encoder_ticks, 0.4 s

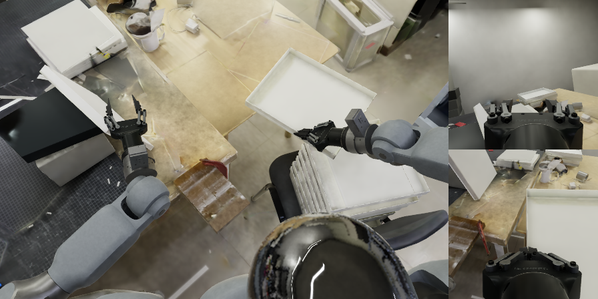R joints -130 -30 65 109 85 -6 -8, 524 -163 183, 51 58 -63, 76 -64 3, 2. L joints 57 -33 3 -122 -49 12 -61, 586 320 314, 97 26 -1, 26 -95 -16, 61. Camera -25 89 1115, 48 -3 -88, -7 -100 0
568,1707,2787,3284,3012,1985,1960,2,2697,1670,2079,657,1490,2184,1352,61

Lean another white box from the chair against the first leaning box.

572,1648,2815,3218,3013,1986,1870,0,2715,1675,2150,650,1621,2174,1376,62
